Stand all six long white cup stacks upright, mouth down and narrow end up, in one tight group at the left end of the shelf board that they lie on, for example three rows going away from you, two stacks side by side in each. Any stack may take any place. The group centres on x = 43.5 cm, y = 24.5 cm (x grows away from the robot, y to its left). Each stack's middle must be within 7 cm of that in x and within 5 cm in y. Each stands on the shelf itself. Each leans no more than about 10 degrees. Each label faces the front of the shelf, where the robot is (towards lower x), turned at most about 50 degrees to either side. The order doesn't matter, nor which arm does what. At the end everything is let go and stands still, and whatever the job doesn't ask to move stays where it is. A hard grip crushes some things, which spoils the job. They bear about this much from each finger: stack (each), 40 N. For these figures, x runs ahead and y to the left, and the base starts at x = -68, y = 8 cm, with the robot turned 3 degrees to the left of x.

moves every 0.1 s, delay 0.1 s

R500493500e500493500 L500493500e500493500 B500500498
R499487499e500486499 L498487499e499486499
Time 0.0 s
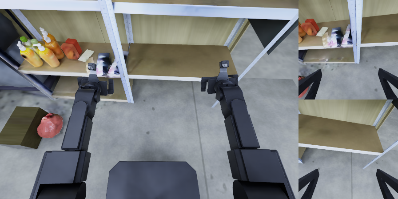C560 R580627353510551585599483498099e584606235 L443629352494553585599512500099e436607234

R499480499e500479499 L498480499e499479499
R499474499e500473500 L499474499e499473499
R499469500e500469500 L500470499e500469500
R500465500e500465500 L499465500e500465500
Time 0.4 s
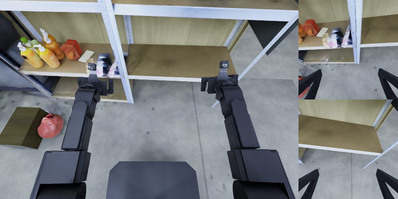C560 R580621351511552585599483498099e584600233 L443623350494553585599512499099e435601232

R500461500e500461500 L499461500e500461500
R500458500e500457499 L500458501e500457500
R501457501e500453499 L498458501e500453499
R500458501e499450499 L499457501e501449499
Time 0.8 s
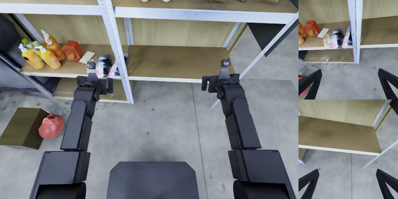C560 R578622352511552584599484497099e582604234 L441624351494554584599511500099e433605234

R499458501e497446498 L500457501e502446499
R499458500e496443497 L501456502e503442499
R499458501e495439497 L500456502e504438499
R500457501e494435497 L499456503e505434499
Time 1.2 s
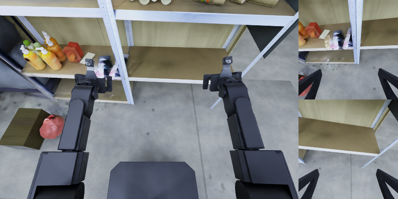C560 R576619352510553584599484499099e583604235 L439622350493554584599511501099e432605233

R499464502e492439497 L500462503e506438499
R499469502e491442497 L500469503e507441498
R499474502e491444497 L501474501e508443497
R499477501e491447497 L500478501e508446497
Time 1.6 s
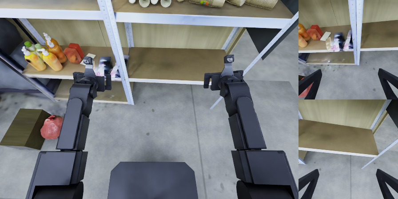C560 R578618346511552585599484498099e584604229 L440620345494553585599512500099e431605228

R499480501e491450497 L500480500e508449497
R499482500e491453497 L500484500e507452497
R500483500e491456497 L499484499e506455497
R498484499e491459497 L500484499e506458497
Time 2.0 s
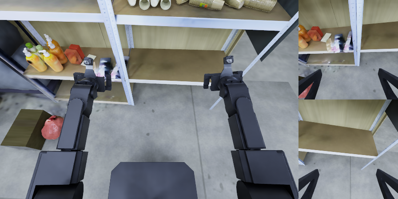C561 R578625352510551585599483498099e584610234 L440626351493552585599512501099e432611233

R498484499e492462498 L500483500e506461498
R499483500e493464498 L501483500e506464498
R500482500e495466498 L502483500e506467498
R500483500e495469498 L502483500e505469499
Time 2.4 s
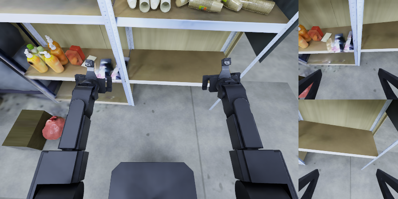C560 R577622351510552585599483498099e583605233 L440624350493552585599512500099e432606232

R500483500e496472499 L500482500e503472499
R500483500e497475499 L500483499e502474499
R500483500e499477499 L499482500e502477499
R500482500e499480499 L499484499e502480499
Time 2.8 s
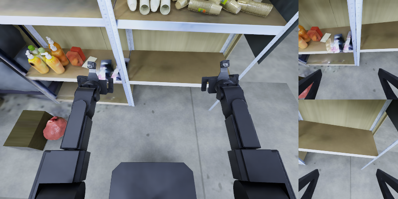C561 R577625352511552585599483497099e580605234 L440627353495553585599512499099e431606235

R500484500e499483499 L499486500e501483499
R500487500e499486500 L498488499e501486499
R499490500e499489500 L498491499e501489499
R499493500 L498493500
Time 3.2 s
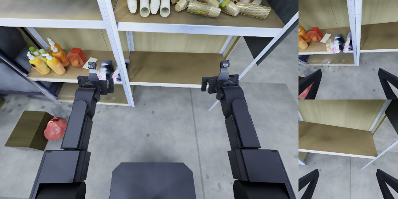C561 R575628346511552585599483497099e578608228 L438630347495553585599512499099e429609229

R499495501 L498496500
R499497501 L498498500
R499497501 L498498500
R499497500 L498498500
R499498500 L498498500
R499498501 L498498500
R500498501
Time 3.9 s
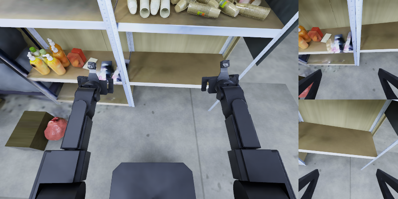C560 R578626352512552585599483497099e580606233 L440628352495553585599512499099e432607235

hold
R499495497501500500500 L499494497501501499500
R498490495502500501500 L499490495502502499500
R495472485506499502500 L496470485506506498500
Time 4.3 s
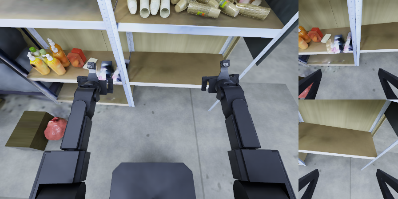C560 R577623352511550586599483497099e580606231 L441627352497552585599511497099e430606232

R493460474508499503500 L493454478508510496500
R492446467511499504500 L482438471512511498500
R491438467513499504500 L482431470513512497500
R491433467514499504500 L486430469513513497500
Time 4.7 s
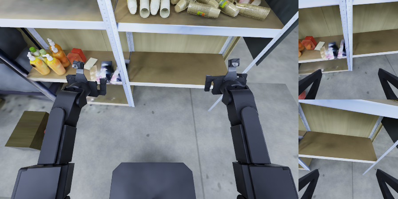C560 R574607341508540591599488497099e580606222 L439608341516540590598501481099e421603223

R490434465514499505500 L487431469513513498500
R491435465514499505500 L488433469513512497500
R490436465513499504500 L488434468513512498500
R491438466513499504500 L490437469512512498500
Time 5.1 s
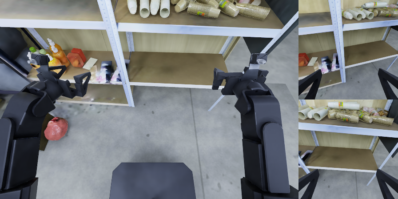C560 R570583328504524597600494497099e578606213 L436583328536523590593497463099e407596213

R491440467513499505500 L489440471511512498500
R494453472510499503500 L491453477509509499500
R495462478508499502500 L492465482507506500500
R498479487504500501500 L498479489504504499500
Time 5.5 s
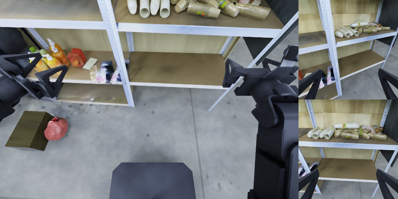C560 R566564318501510599600499499099e577606209 L432564319549509587587498451099e398588207

R499488493 L499488495502502502500
R500497497 L500494498
R501498499 L500496499
L500497499
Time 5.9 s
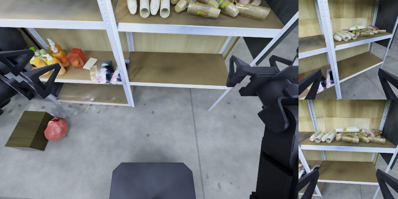C560 R566561316501509600600499499099e577606209 L432562318550508586586500450099e396586206

L501497499
L501497499
L501497499
L500498500
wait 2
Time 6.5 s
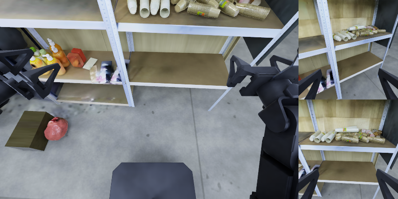C560 R566561316502509600600499498099e577606209 L432562317550508586586500449099e396586206

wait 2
B505501500
B509503499
B514504499
B518506499
B519507499
B520508499
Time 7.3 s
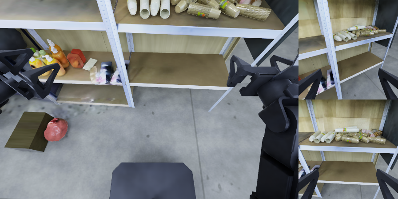C561 R565561322501509600600499499099e576605214 L431561322550508586586500450099e395585210

B520508499
B520508498
B520508499
B520508499
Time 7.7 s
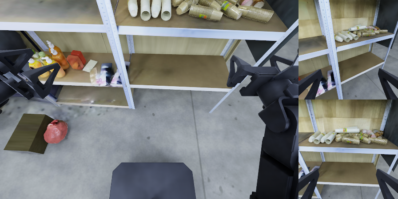C560 R567561317503509600600499497099e577605209 L433561320552508585586500448099e395585208

B520508499
B520508498
B520507498
B520507499
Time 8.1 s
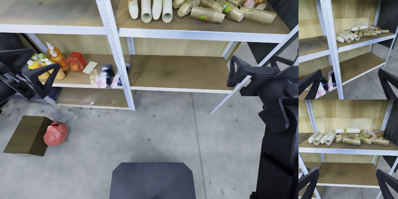C560 R567562318501509600600499499099e578606211 L432562319550508586587500450099e397586206

B520507499
B520508499
B520508499
B520508498
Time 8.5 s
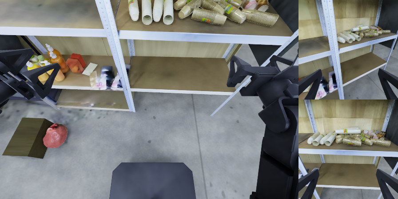C561 R567562316501509600600499499099e578607208 L432562316550508586587500450099e397587204

B519508498
B519508498
B519508499
B520508499
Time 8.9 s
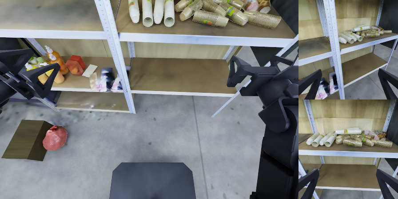C560 R565561317501509600600499499099e576605209 L431561317550508586586500450099e395585205

B520508499
B520508499
B520508499
B520507498
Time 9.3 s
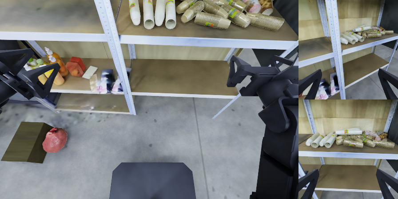C559 R568566318501509600600499500099e580611211 L434566318550508586587500450099e398591206

B520507498
B520507499
B520508499
B520508499
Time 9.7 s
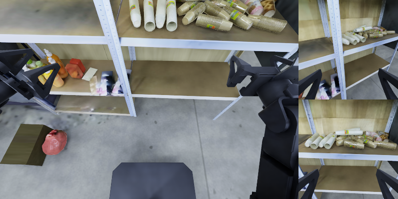C560 R566562319500509600600499500099e578607211 L432563318549508587587500451099e397587206

B520508499
B520508499
B520508498
B520508498
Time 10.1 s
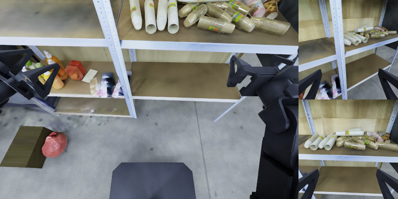C560 R565559316500509600600499500099e578604209 L431560316549508587587500451099e396584203

B520508498
B520508499
B519508499
B519508499
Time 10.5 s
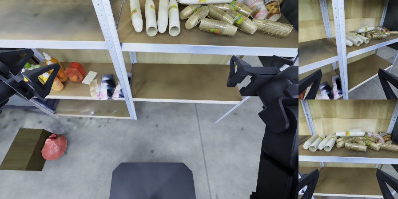C561 R566562318500509600600499500099e579607211 L432563318549508587587500451099e398587205

B519507499
B520507499
B520507498
B520508498
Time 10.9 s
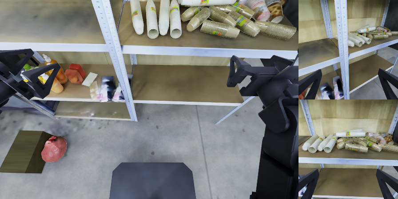C560 R566562317501509600600499499099e577607210 L432562317550508586587500450099e396587205

B520508499
B520508499
B520508499
B520508499
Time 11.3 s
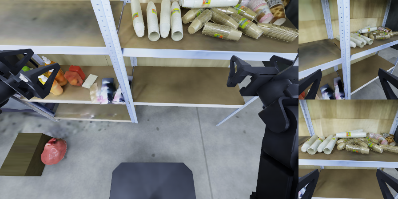C560 R566563317500509600600499500099e578608209 L432563315549508587587500451099e397588203

B520508499
B520508498
B520508498
B520508499
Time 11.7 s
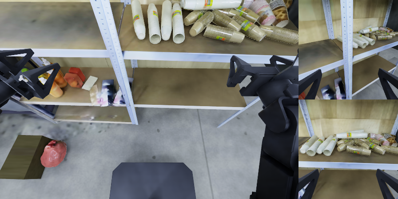C561 R564562316500509600600499500099e576607209 L430562316549508587587500450099e395587203

B520508499
B520508499
B519507499
B519507499
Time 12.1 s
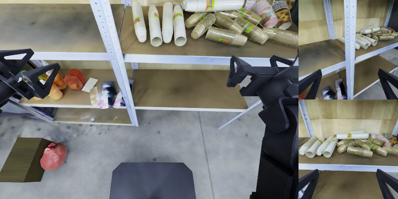C560 R567564319500509600600499500099e579609211 L433564318549508587587500451099e398589206

B519507498
B520508498
B520508498
B520508499
